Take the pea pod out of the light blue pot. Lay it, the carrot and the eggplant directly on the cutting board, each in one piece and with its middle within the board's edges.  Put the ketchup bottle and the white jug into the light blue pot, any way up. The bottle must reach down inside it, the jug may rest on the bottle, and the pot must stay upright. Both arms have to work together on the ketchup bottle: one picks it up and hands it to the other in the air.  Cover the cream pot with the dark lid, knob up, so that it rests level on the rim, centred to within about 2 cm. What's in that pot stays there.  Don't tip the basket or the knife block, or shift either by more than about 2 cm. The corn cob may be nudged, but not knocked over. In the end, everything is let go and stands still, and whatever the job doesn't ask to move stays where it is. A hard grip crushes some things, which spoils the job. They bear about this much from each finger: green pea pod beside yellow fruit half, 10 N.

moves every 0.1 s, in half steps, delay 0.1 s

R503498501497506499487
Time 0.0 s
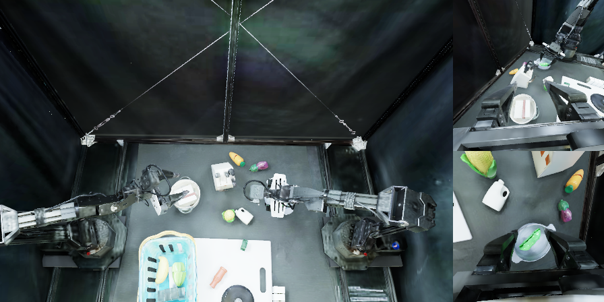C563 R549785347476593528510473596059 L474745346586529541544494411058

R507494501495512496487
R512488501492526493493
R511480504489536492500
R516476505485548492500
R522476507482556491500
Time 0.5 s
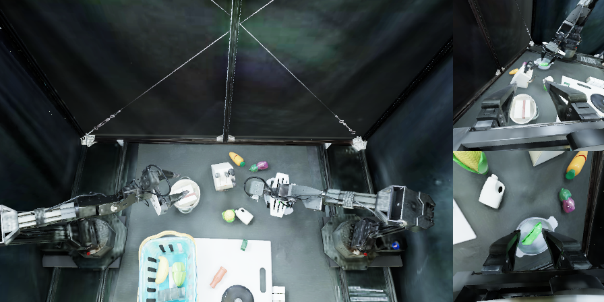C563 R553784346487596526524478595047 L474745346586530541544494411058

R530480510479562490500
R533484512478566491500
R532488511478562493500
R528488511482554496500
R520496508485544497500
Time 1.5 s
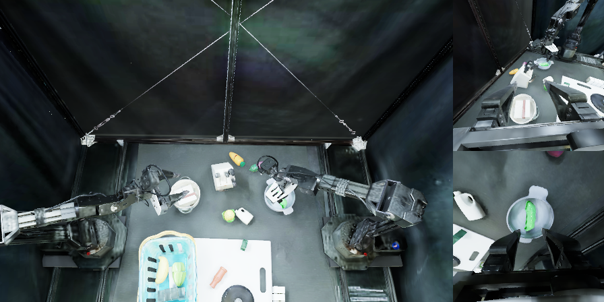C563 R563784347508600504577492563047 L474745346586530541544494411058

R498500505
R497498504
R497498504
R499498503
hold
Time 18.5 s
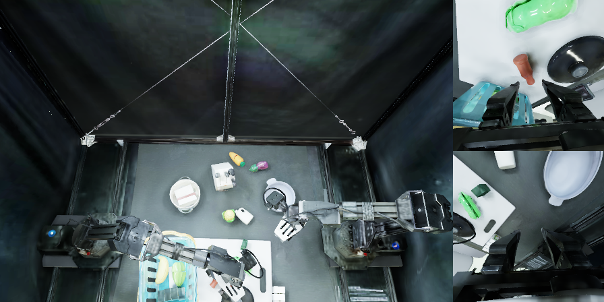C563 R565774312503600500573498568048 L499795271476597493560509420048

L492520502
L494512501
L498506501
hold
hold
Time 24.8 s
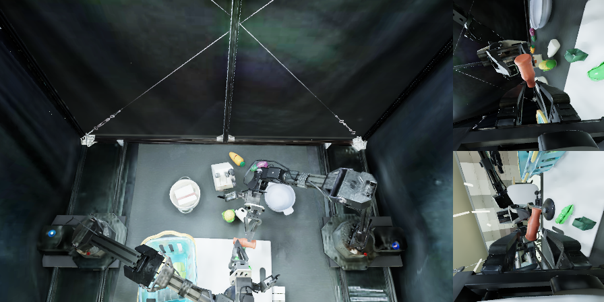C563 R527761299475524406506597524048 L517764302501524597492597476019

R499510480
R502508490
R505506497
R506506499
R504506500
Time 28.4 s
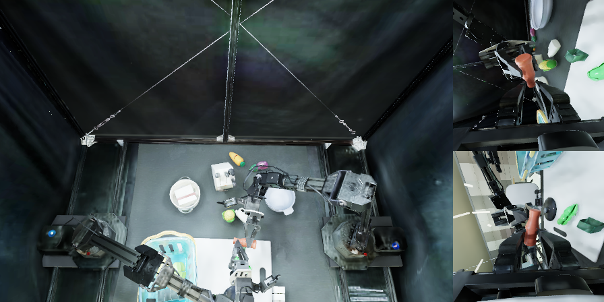C563 R527763295476524406507597523026 L517764302501524597493597476019

L500502500500500500520
L500500500500500500514
L501496502
L501496502
L501496502
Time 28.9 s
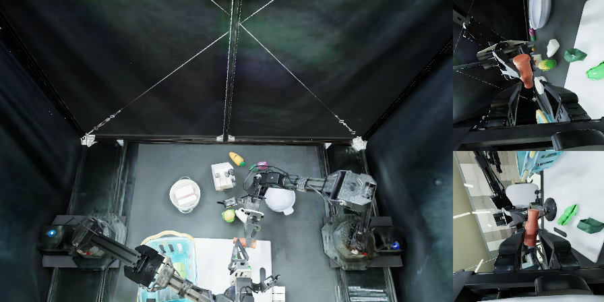C563 R526763295475524406507597523026 L517764302501524597492597476038

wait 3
R505498513502500499500 L498494487
R509494527504502498500 L498490474497500499500
R520496553517504494500 L493488465489502501500
R528494573531508491500 L488486454482506500500
R546506586547510487500 L477484464471508501500
R558518592559510483500 L470472477463508498500
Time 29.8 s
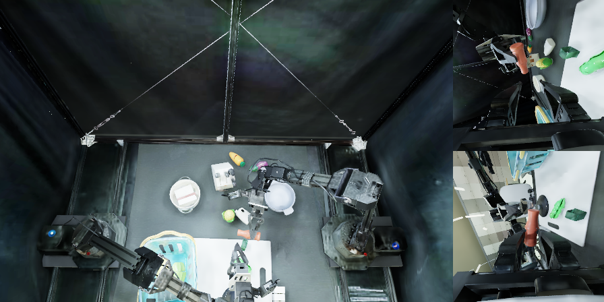C563 R531764303475536410514593534026 L516764298501530595491595470038

R568530593565512478500 L454464503452510498500
R576538592568512474500 L444464522444512500500
R577540593569512472500 L438456536434512502500
R576538596570512469500 L433452550430512504500
R577536598567510468500 L433454554431512506500
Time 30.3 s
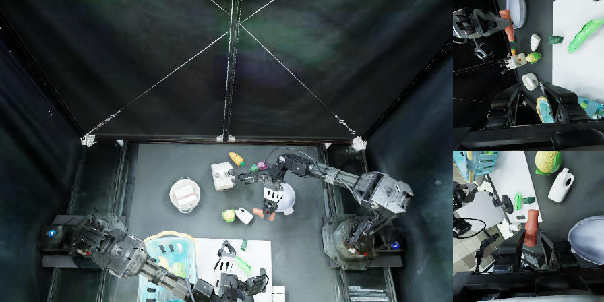C563 R546771323480578440534563570026 L506758299509564576485577437038

R579536601564510467500 L436456551432512508500
R571534592556510469500 L442462541440512510500
R562532583553508471500 L448468535446510509500
R545528562544506476500 L456476524457508508500
R533528546538504478500 L463480521463506507500
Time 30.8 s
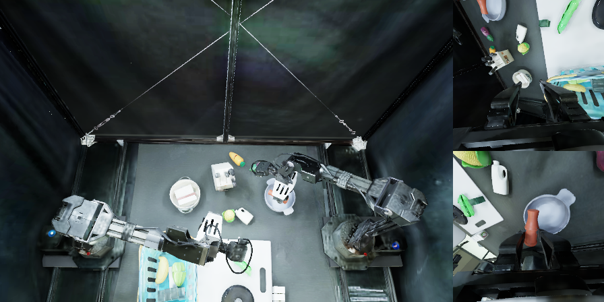C563 R561779342498598480550518585026 L494748310509591540475541412038

R515526526527500486500 L474488511473506505500
R507524514518500491500 L479494508480504506500
R502516508511500495500 L489500501488504504500
R500512504 L495502498492502502500
R499508503 L496502497
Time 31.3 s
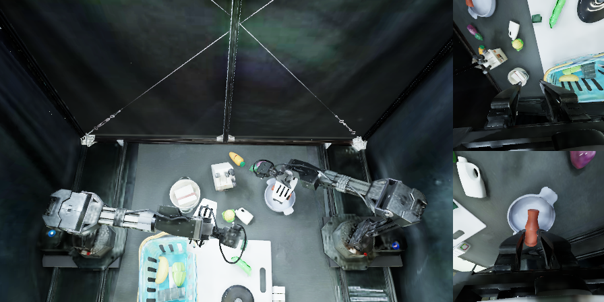C563 R565783347506600495552501586026 L490745312507596526471527408038

R499508503 L496504497
R498506501 L497504499
R498506501 L499504498
R500504500 L499504498
hold
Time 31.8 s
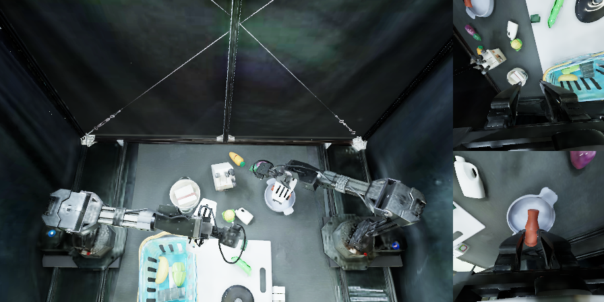C563 R565784347507600496552500586026 L490746312507597524471525408038

hold
hold
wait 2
R500506500
R500512500
R499516498
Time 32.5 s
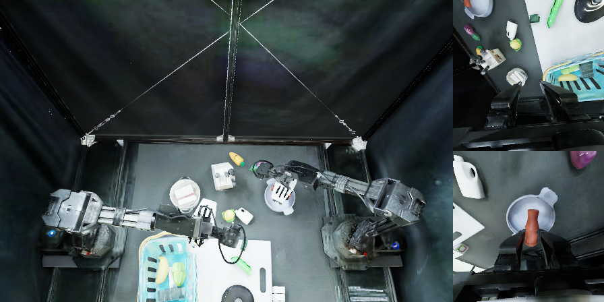C563 R565784347507600496552499586025 L490746312507597524471525408038

R501516497
R501516497
R502516499
R500516500
R499516498
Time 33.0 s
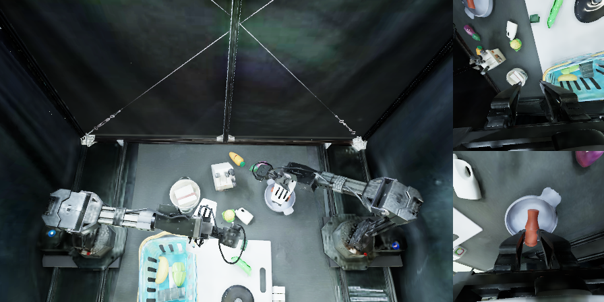C563 R565787347507600496552499586025 L490746312507597524471525408038

R499516498
R499516498
R502512499
R502512499
R500514500
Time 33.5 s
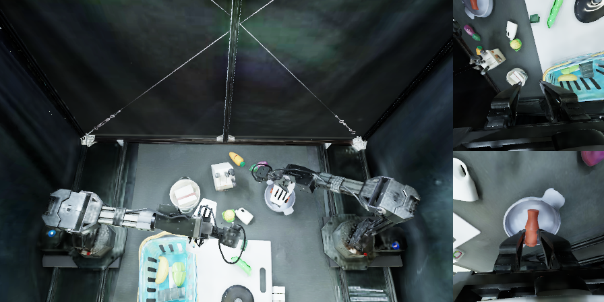C563 R565791347507600496552499586025 L490746312507597524471525408038

R500516500
R502516499
R500516500
R500514500
R502514499
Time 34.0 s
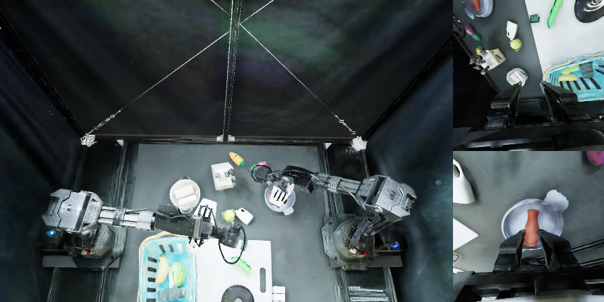C563 R565794347507600496552499586025 L490746312507597524471525408038

R502514499
R500516500
R500516500
R500516500
R502512499
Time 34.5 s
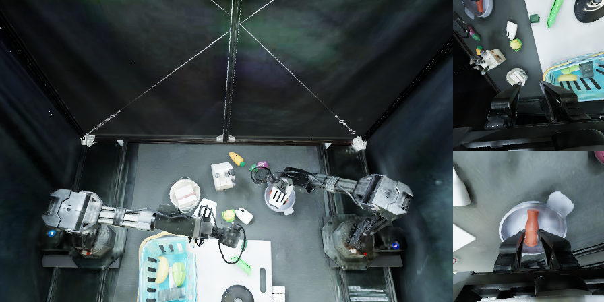C563 R565797347507600496552499586025 L490746312507597524471525408038

R501508497
hold
hold
hold
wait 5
R501500502497500499514
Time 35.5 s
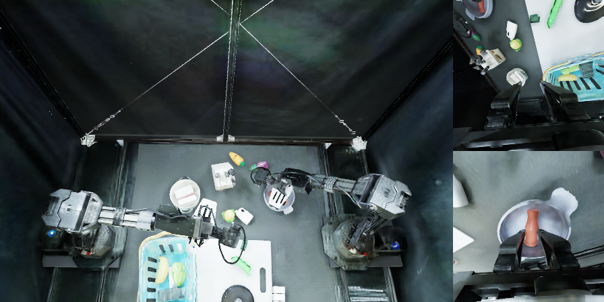C563 R565799347507600496552499586025 L490746312507597524471525408038

R501500502497500499512
R500498500500500500508
hold
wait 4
R499486503
R498476501
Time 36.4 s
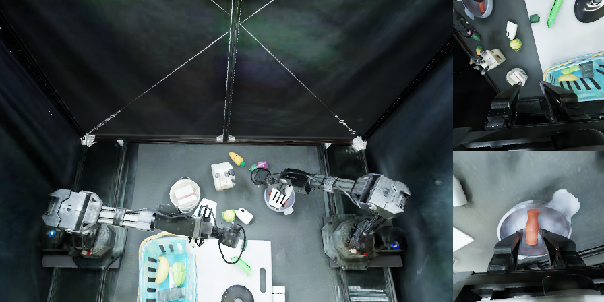C563 R565799346508600496552500586037 L490746312507597524471525408038

R495458503
R492448502503502505500
R478438496505502511500
R466434490507504514500
R440440474509506518500
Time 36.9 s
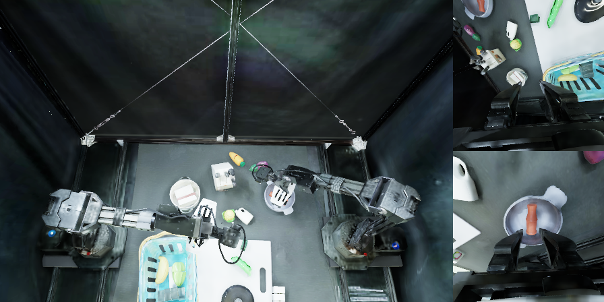C563 R565791346507600496552500585037 L490746312507597524471525408038

R419450460511506521500
R399470446514506524500
R390486439520506526500
R390500439520506526500
R396512441518504522500
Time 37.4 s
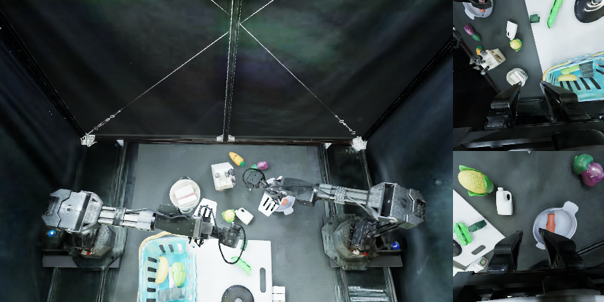C563 R547783336490599508559499581037 L490746312507597524471525408038

R412520455514502520500
R426522466514502518500
R451522482511502512500
R464520491507500510500
R479514497505498504500
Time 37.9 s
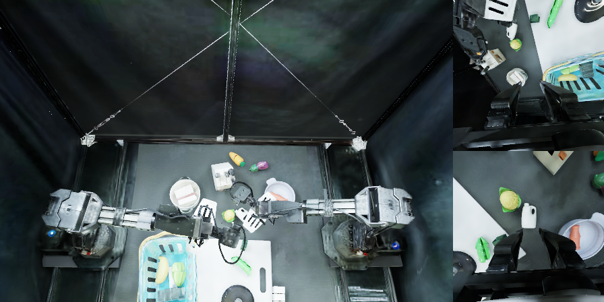C563 R533788328479596518562499578037 L490746312507597524471525408038

R488506499
R495502498
R492500497
R492500497
R494502496
R494500496
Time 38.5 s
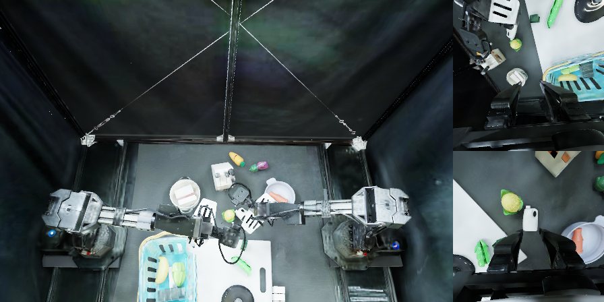C563 R531790328478596519562498579037 L490746312507597524471525408038

R495498498
hold
hold
hold
hold
R500510504500496500522
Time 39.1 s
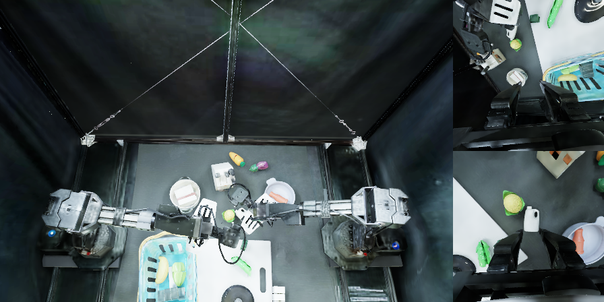C563 R530789328477595519562499579037 L490746312507597524471525408038

R499520507500492500522
R496532511500492500512
R500542513499494498500
R502548513
R503550510
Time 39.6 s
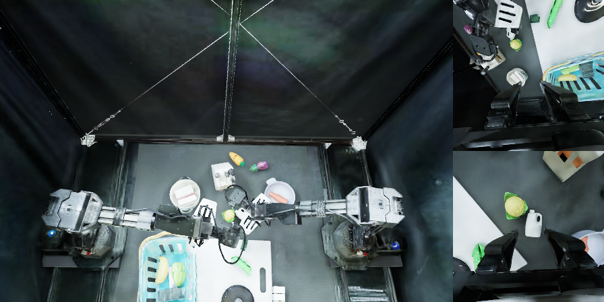C563 R528794329475595518557499582057 L490746312507597524471525408038

R505544509
R506538508
R508524507
R510512506
R513508507
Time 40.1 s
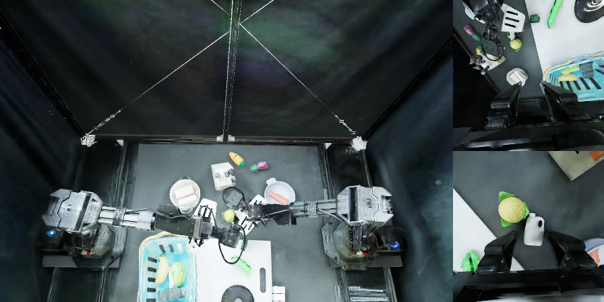C563 R526801330475595518556499583057 L490746312507597524471525408038

R513506507
R512506505
R513506503
R508504503
R505502502
R504502503
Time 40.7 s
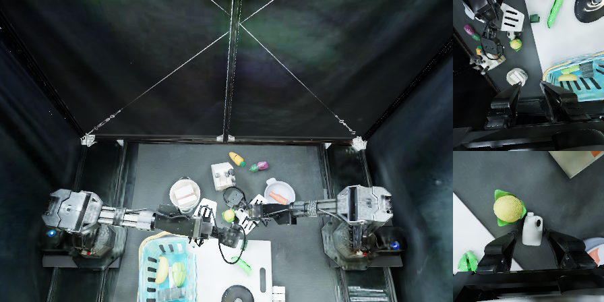C563 R527801330476595518557499582057 L490746312507597524471525408038

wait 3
R500498500501500502494
R500498500501500502494
R500498500500500500488
R499498498500500500488
R499498498500500500488
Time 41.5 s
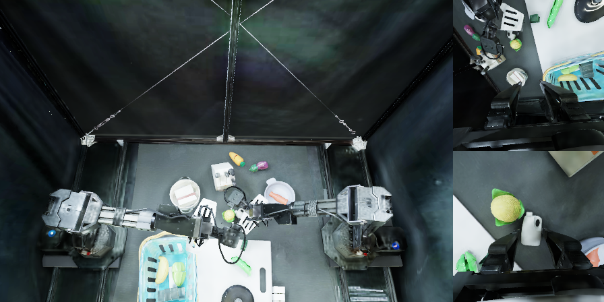C563 R528802330476595518557499582046 L490746312507597524471525408038

R499500498500500500488
R500500500500500500488
R501500502500500500494
R500500500500500500494
R500500500500500500494
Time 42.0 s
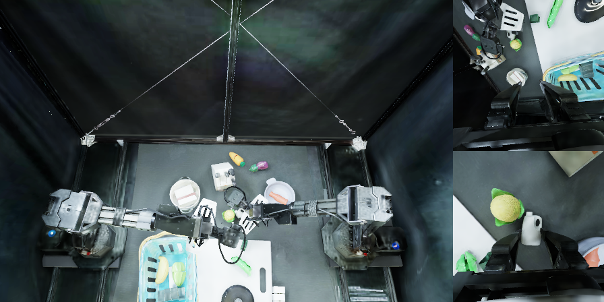C563 R528802330476595518557499582042 L490746312507597524471525408038

R499500498500500500504
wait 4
R506486499
R513474500
R528452502
R538436505499496498500
R558424526496496497500
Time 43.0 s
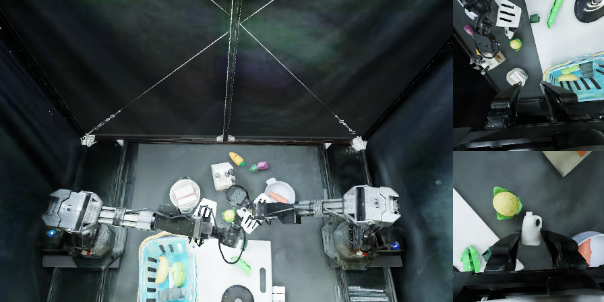C563 R530798330476595518558499582042 L490746312507597524471525408038

R576420544496496497500
R591434559496498497500
R599450562495496496500
R598470560495496496500
R593480558496496497500
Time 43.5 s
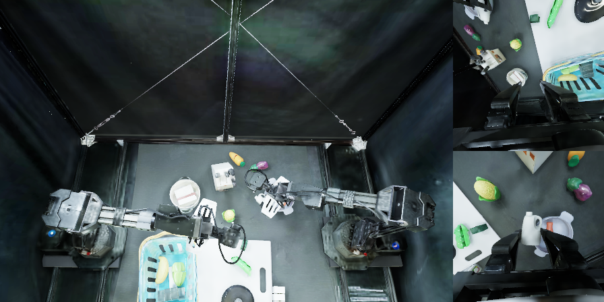C563 R548781341478596515552499585042 L490746312507597524471525408038

R576494549496498497500
R565502539496498497500
R541512524
R525518514
R510516506
